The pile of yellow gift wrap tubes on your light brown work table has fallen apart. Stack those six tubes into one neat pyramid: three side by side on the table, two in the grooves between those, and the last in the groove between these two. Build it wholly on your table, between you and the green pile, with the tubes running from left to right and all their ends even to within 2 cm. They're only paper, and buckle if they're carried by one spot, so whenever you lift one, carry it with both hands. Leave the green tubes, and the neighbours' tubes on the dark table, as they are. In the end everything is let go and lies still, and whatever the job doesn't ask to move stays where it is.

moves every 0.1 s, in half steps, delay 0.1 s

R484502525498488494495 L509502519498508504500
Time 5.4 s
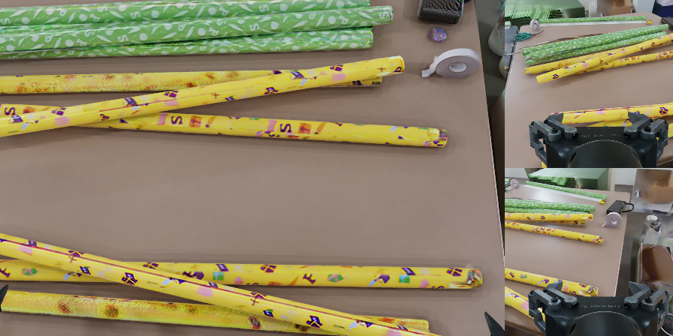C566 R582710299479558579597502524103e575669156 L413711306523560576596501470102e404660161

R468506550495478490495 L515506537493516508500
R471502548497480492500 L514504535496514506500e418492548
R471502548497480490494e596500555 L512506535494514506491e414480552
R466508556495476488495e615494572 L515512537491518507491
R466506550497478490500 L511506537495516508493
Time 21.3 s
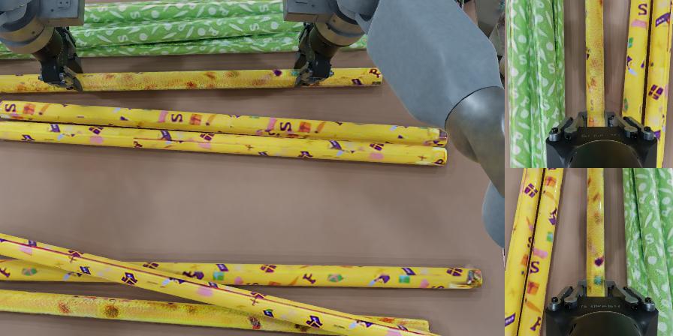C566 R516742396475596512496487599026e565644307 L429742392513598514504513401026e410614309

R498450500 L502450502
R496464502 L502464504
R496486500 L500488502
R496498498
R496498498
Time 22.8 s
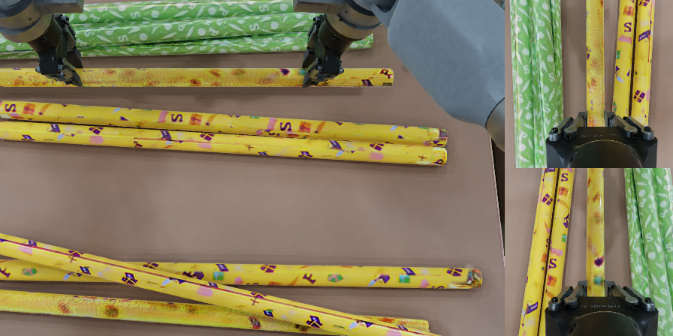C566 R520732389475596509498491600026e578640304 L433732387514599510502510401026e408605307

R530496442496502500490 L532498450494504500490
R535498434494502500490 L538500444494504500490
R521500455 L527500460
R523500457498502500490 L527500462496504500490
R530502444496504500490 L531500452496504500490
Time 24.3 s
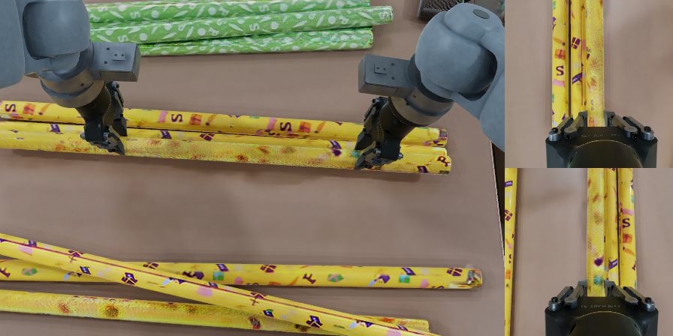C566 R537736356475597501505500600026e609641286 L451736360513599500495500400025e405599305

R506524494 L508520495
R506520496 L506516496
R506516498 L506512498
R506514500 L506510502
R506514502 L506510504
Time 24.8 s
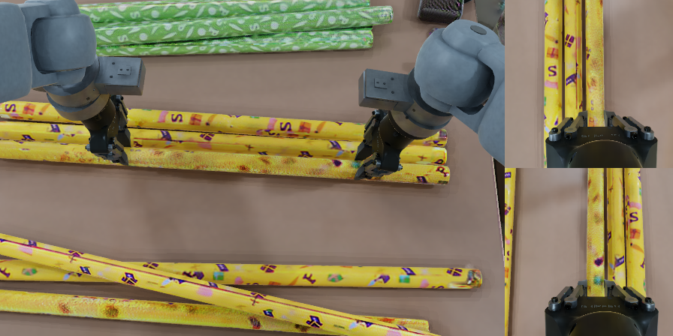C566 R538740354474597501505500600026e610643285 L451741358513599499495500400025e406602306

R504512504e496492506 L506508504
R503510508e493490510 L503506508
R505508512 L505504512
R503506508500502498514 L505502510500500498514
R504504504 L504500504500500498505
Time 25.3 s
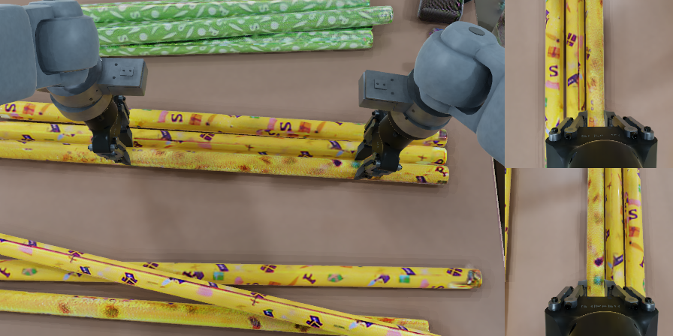C566 R538742355474597501505500600026e609642286 L452742359513599499495500400026e407603306

R504502502 L502498502
R506502502502500498494
R506502502502500498492
R508504503500500498494
R508504505
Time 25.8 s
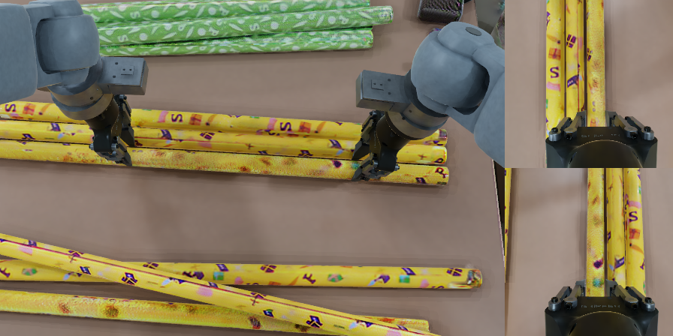C566 R538742355475597501505500600031e609642286 L452742359514599499495500400030e407603307

R504502502
hold
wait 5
R500492502 L500492500
R500486500 L500486500
R500472500 L500472500
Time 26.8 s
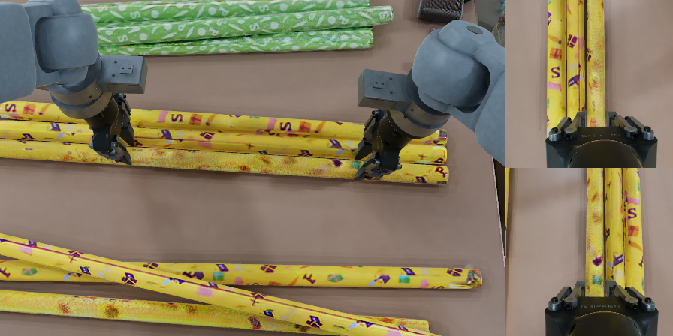C566 R538741355475597501505500600030e609641286 L452741360514599500495500400030e406602306

R500462500 L500464498
R498452478500502500500 L497456480
R493446453500504500500 L495454458500504500500
R489462433500504502505 L494470443498506502505
R485478427502504502505 L492486439498508502505
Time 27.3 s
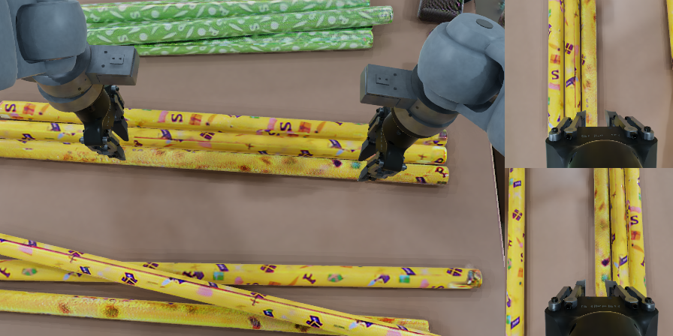C566 R538732350476597502507500600031e613636284 L452731356514599500494501400031e402595302

R485488423500504502500 L492492437498508500500
R489488421498504500506 L490492437498506500506
R501488426500504496505e508386501 L492492437500506502505
R501490426 L492492437500506502500
R495490423500502498506 L492490437498508500506
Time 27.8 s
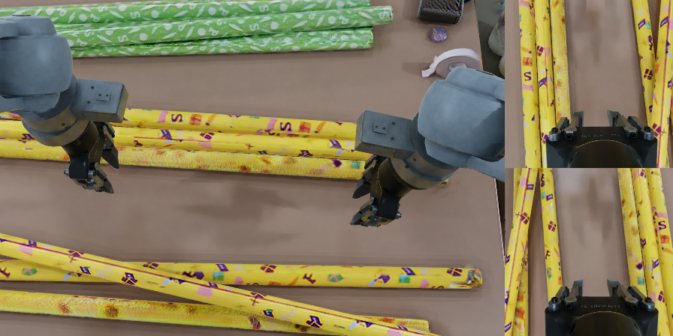C566 R534728332475597503513500599038e619618280 L449728342514599499489501401038e395590296

R491488423500504500505e501432490 L490492439498508500505
R493488423498504500500 L492492439500506500500
R493492423498504500500 L492494437500506502500
R491494423e499458490 L492494437498506502500
R491494429500502500500e496460494 L494496443498506500500
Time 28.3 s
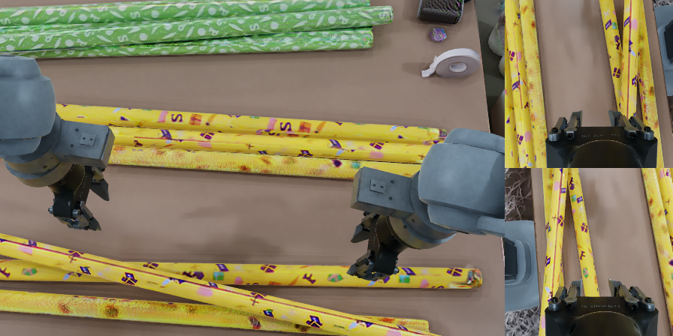C566 R532726314475597504517500599043e620606277 L447726328514599498484500401043e389586289

R493494451 L495498462
R495500458498502500500 L494502468500504500500
R497504464e494484504 L494504474
R495506464e485476509 L496506472
R496504472500502498500 L496506478500502502500e506490500
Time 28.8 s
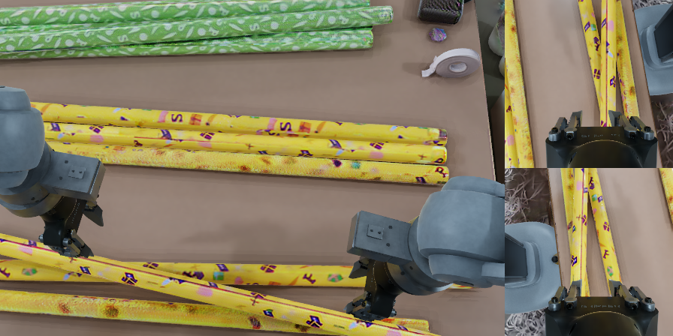C566 R531726302475597505519500598043e619600276 L446725319514599497481500402043e385585285

R496502476 L495504482e510486503
R496502478e483474511 L497502484
R497502484e475464514 L499502486498504500500
R503502488 L499504486
R499502488 L497504488
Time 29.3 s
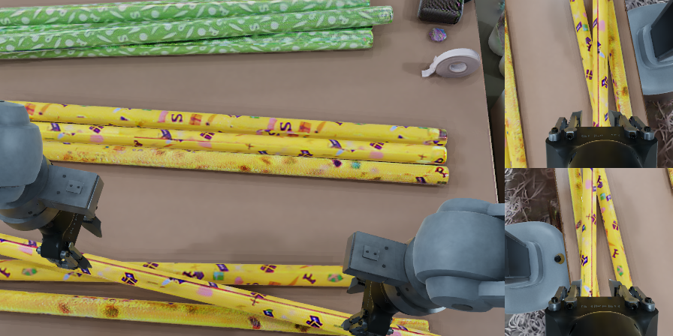C566 R530727298476597505520500598043e615595279 L446726316514599497479500402043e386583284

R497502486e477472512 L497502488
R497502486e469462516 L497502490e508490501
R503500492 L496502494e510490503
L498502496
hold
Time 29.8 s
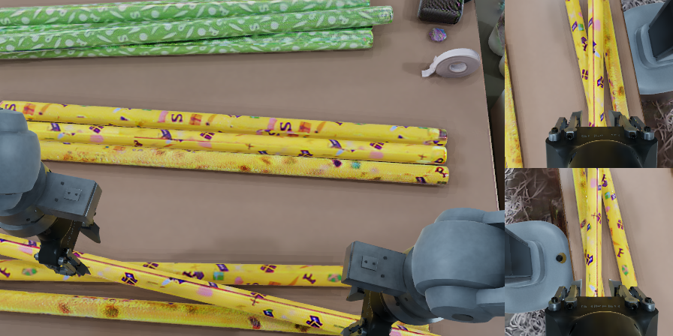C566 R530727296476597505520500598043e611590281 L445727314514599497479500402043e386583285

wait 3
R500518500 L498518496
R500536498 L498536494
R502546496e467510536 L498546496
R502544498e461504537 L498542502
R506530500 L498524504
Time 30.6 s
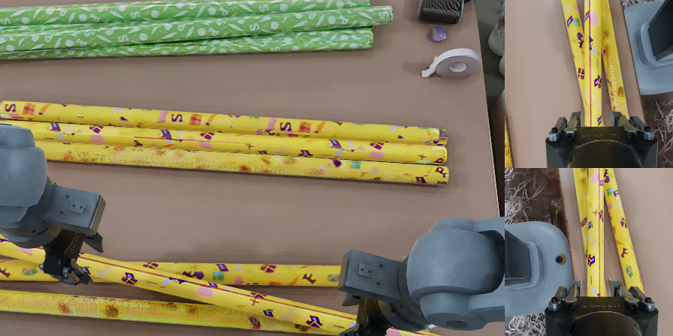C566 R529733295475597505520500598043e608592285 L445734312514599496479499402043e387586288

R504512498498502500474 L498508504502500500474
R502502500500502500474e492494503 L500502506502500500474
R502502500500502500482e492494503 L500500504500500500482
R502502502500500500492 L500500502500500500492
R502500502500500500492 L500500502500500502492
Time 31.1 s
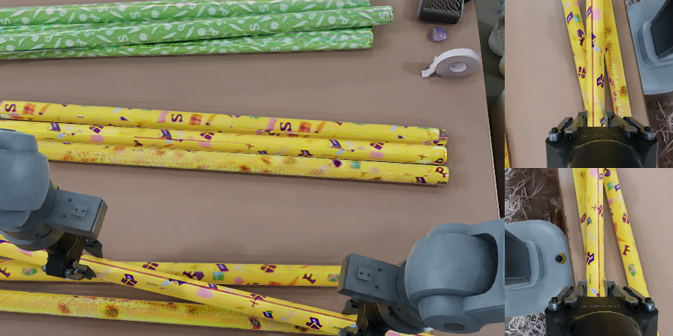C566 R530736295475597505521500598026e605592288 L445736313514599497479500402026e388587289

R502500502500500500492 L500500502500500502492
R500492500 L500492502
R500484500 L500484502
R500466500 L500466500
R500452498e487444481 L498452498
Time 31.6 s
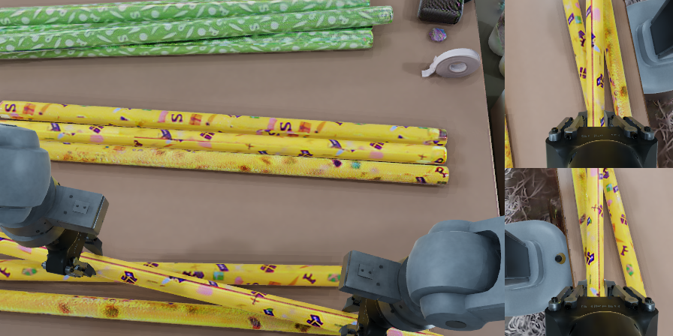C566 R530733295475597505521500598026e605590287 L445733313513599497479500402026e388586288

R500466500e485456491 L498468500
R502488500 L500490498
R500500496 L498500496
hold
hold
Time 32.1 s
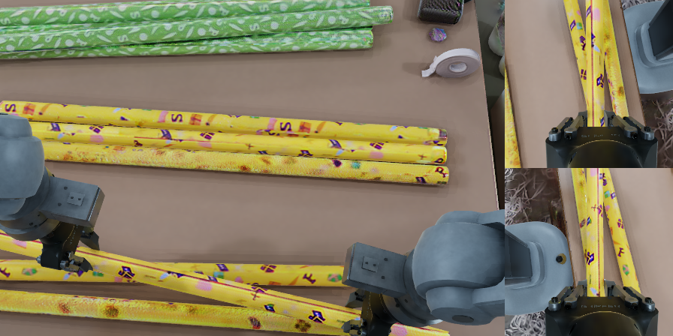C566 R530728296475597505521500598026e604584285 L446728313513599497479500402026e387583286

R504500526500498500490 L500500522
R508500557500496500490 L505500546500496500490
R509500571 L506498559
R509498573502498498490 L506498561502496500490
R511498575502496498490e475492514 L508500563
R510500583502496500490 L507498569502496500490
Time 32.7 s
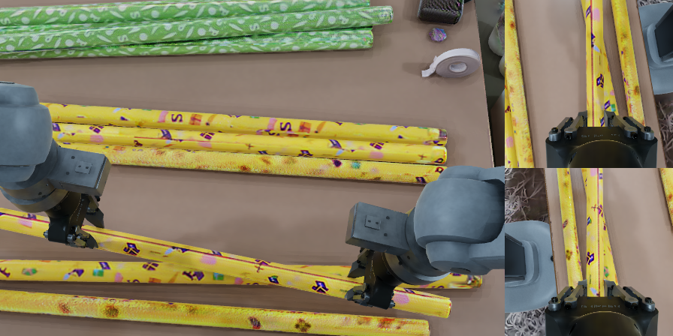C566 R531728308475597504518501598026e601583286 L447728323514599496481499402026e391584289

R508500557 L505498546
R508500555502498500490 L505498546502496500490
R508500563500496500490 L507500551
R510500581502496500490 L507498567502496500490
R506500555 L505498546
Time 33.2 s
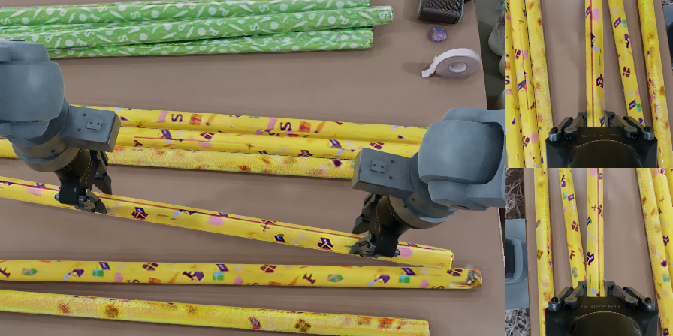C566 R534728323475597503515501599025e596583289 L448728335514599497484499401026e396586294

R506500553502498498490 L505498546502496500490
R508500563500496500490 L506500553
R510500581502496500490e497528518 L507498567502496500490
R506500555e503524510 L505498546e509518513
R504500552502498500490 L505498546502496500490e509518513
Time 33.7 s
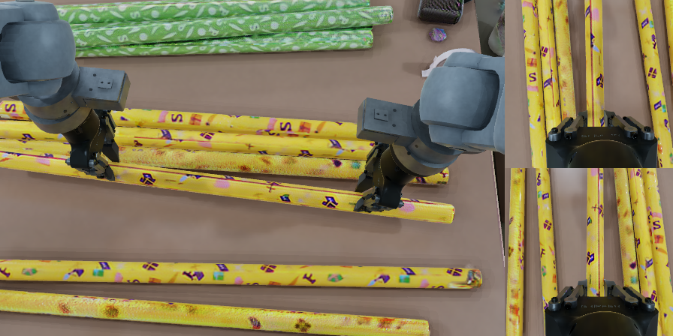C566 R536728338475597502511500599025e593586293 L450728347514599498487499401025e401589299

R508500565 L508498553
R510500581502496500490 L507498569502494500490
R508500555e495524514 L505498546
R506500555502498500490e497528514 L505498546
R506502563500496500490 L506500553500496500490
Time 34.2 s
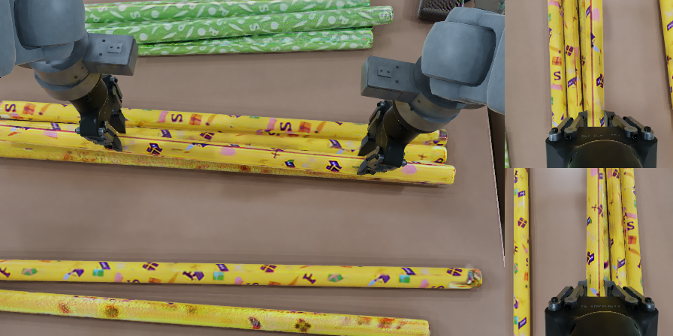C566 R537728351475597502508500600025e590591297 L451728358514599498491499400025e405593303

R509502571 L508498561502494500490
R508500555502498500490 L505498546
R505514536 L504510532
R504524526 L502522524
R503526518e499536510 L503524516
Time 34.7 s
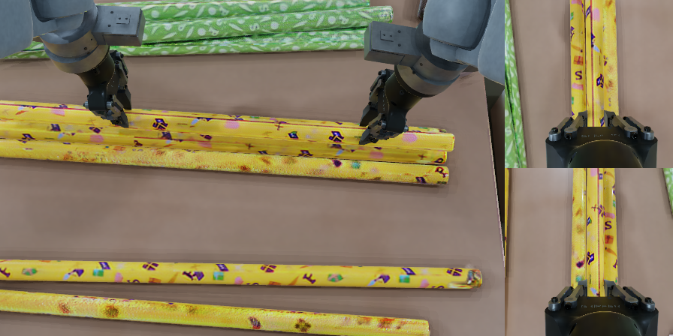C566 R539729363475597502506500600025e586597301 L452730368514599499493500400026e411597307

R505520518e504532506 L503518514
R503516514 L503512514
R503512512 L503510510
R503510512 L503508508
R503508508 L502506506
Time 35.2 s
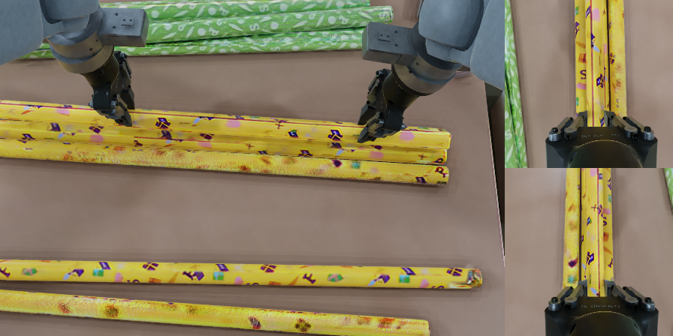C566 R539734367475597501506500600025e585603303 L453734371514599499494500400025e413602309

R504510506 L502508504
R504512504 L502510502
R504512502 L502512500
R504508504e508516499 L504506502
R504504504500498500514e510512499 L502502502500498500514
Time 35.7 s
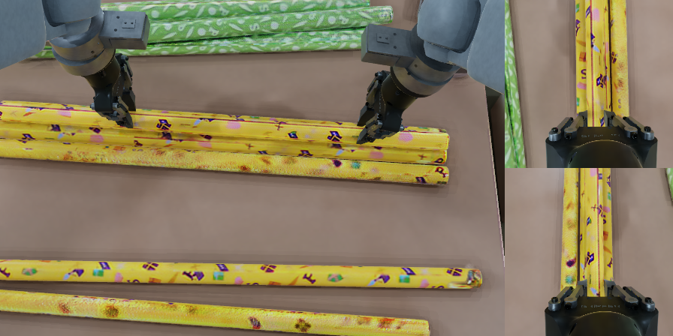C566 R539735367475597502506500600026e585605303 L453736372514599499494500400025e413603309

R502504500 L502500502500498500505
L502500500
R500500502500500500494
R500500502500500500492 L504500500
R500500500500500500494
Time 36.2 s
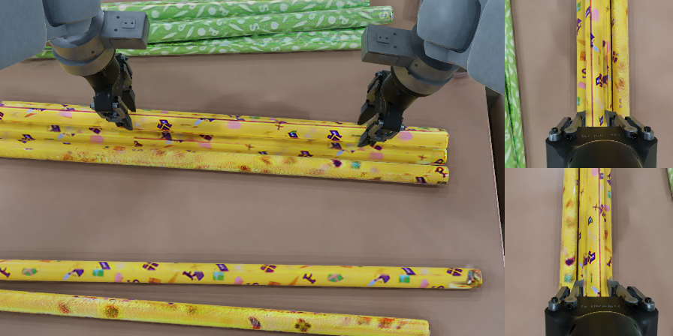C566 R539736367475597501505500600034e586606303 L452736372514599499494500400030e414603309

hold
hold
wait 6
R500492500 L500494500
R500486500 L500486500
R500470502 L500470500
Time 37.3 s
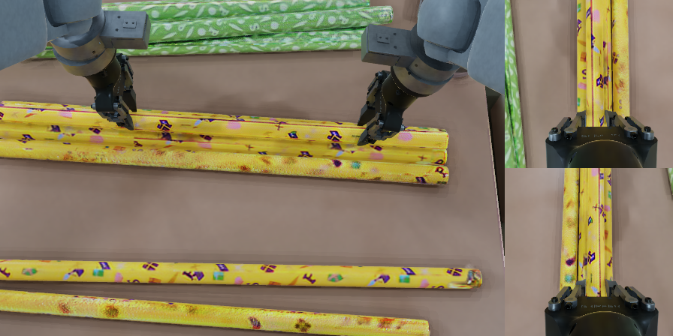C566 R539735367475597501505501600030e587604303 L453735372514599499494500400030e413602309

R500460502 L500460502
R501456482502500500510 L500458478500500500510
R503458458502500500510 L501460450500500500510
R506478438500498500513e551474465 L505480428500500500513
R509496430498498500508e552490468 L510502420498500500508
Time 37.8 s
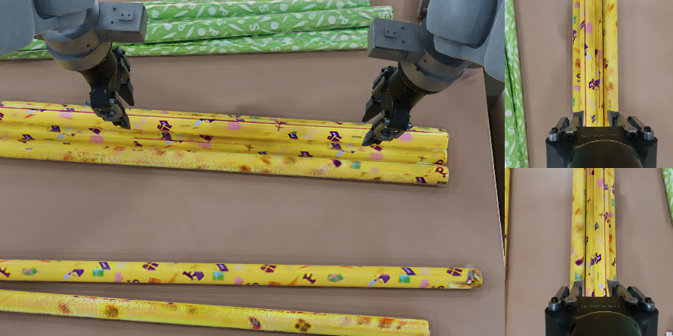C566 R541726361476597502505499600041e592598298 L454726365514599501495502400041e409595305

R503504430498498502505 L508510418496500500505
R503504434 L507508422
R507506432 L507508422498498500500
R509508432498498500500 L510510420
R509508432e542502469 L507510422
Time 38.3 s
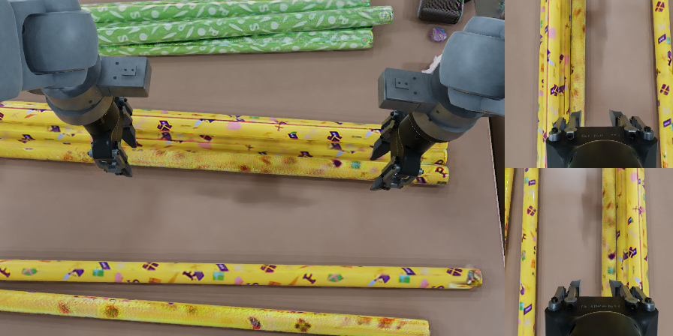C566 R542728344475597501503500600045e603595291 L456728347513599500497500400045e401590300

R509508432500498500500e545506465 L507508422500498498500
R505508432 L507508422
R505506432500496502500 L510508420e493484487
R509506434 L509508424e503480492
R506508438 L507508432498500502500
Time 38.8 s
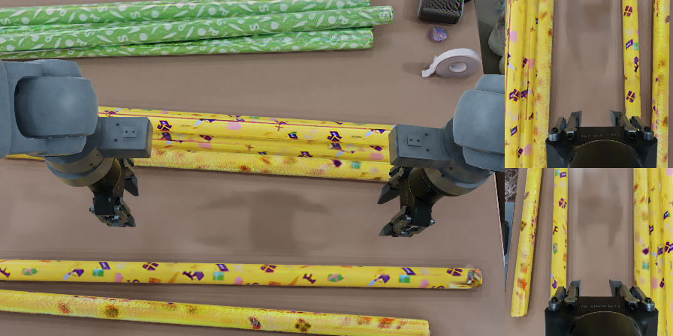C566 R544730329475597501502499600045e610596284 L458730331514599501498501400045e397588296

R505506458 L503506450
R504506466 L503504462
R506506472 L502506468e518480501
R504508470 L502508466e528474506
R504506478500498500500 L500506474
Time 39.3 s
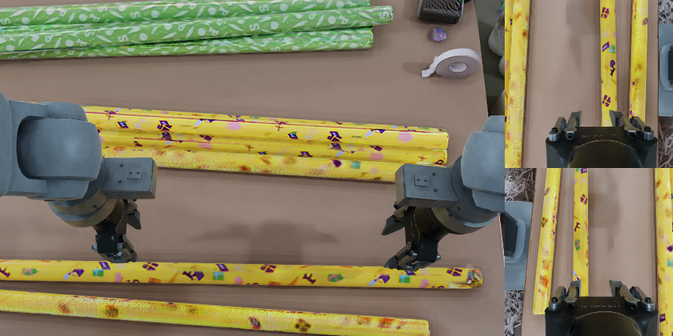C566 R545732319475597501501500600045e615596280 L459732319514599500499500400045e398586296

R503504482 L500506478
R503504486 L501504482
R503504488 L499504484e526480504
R505504490 L499504486e532476506
R505502490e494490504 L497502490
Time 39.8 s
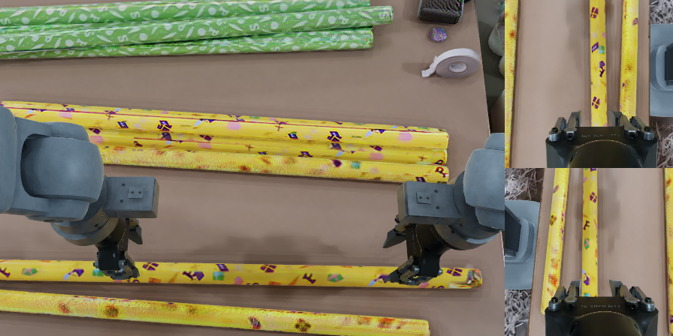C566 R546733315474597500500500600045e616596278 L460733315514599500499500400045e402583297

R503502490e492488503 L499502488
R503502492 L501502488500498500500
R500502494 L498502494e516488501
L498500496e516488501
hold
